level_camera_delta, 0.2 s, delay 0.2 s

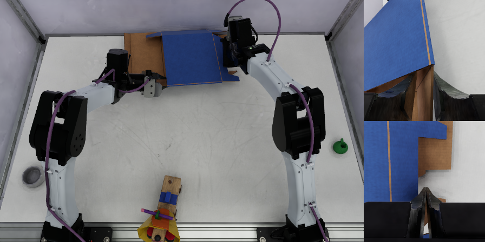R 155 806 617, -10 71 69, 99 2 13, 0. L -59 805 522, 95 28 16, -5 61 -79, 21. Camera 869, -1 91 42, 100 1 0

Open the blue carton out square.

R520491499500502497500 L501501498499501500499
